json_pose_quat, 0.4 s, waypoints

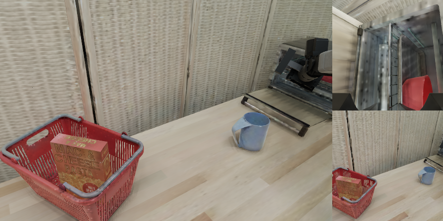R 411 -473 116, 52 -70 -50, 0 -58 81, 36. Camera 4 465 497, 72 -47 -51, -55 -84 1
{"arm": {"position": [0.411, -0.473, 0.116], "rotation": [0.441, 0.856, 0.125, 0.239], "gripper": 0.036}}

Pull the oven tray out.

{"arm": {"position": [0.395, -0.485, 0.113], "rotation": [0.441, 0.861, 0.107, 0.230], "gripper": 0.015}}
